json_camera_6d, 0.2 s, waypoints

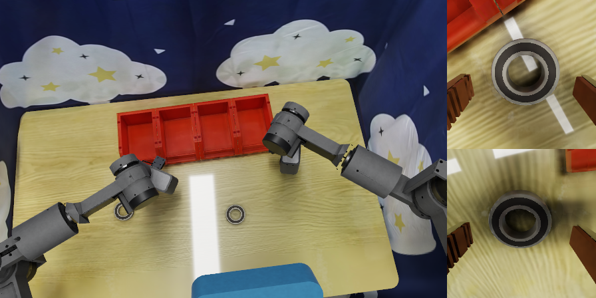R 186 25 1060, 12 35 93, 12 -94 33, 68. L -181 86 1044, 7 19 98, 92 37 -13, 68. Camera 1051, 0 -34 -94
{"right": {"position": [0.186, 0.025, 1.060], "rotation": [-0.986, -0.074, 0.152, 0.122, -0.935, 0.332], "gripper": 0.068}, "left": {"position": [-0.181, 0.086, 1.044], "rotation": [0.393, -0.908, 0.145, 0.917, 0.375, -0.135], "gripper": 0.068}}

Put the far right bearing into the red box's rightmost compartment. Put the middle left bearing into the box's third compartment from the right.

{"right": {"position": [0.188, 0.028, 1.069], "rotation": [-0.986, -0.071, 0.153, 0.118, -0.938, 0.327], "gripper": 0.068}, "left": {"position": [-0.181, 0.089, 1.051], "rotation": [0.396, -0.907, 0.145, 0.916, 0.378, -0.135], "gripper": 0.068}}
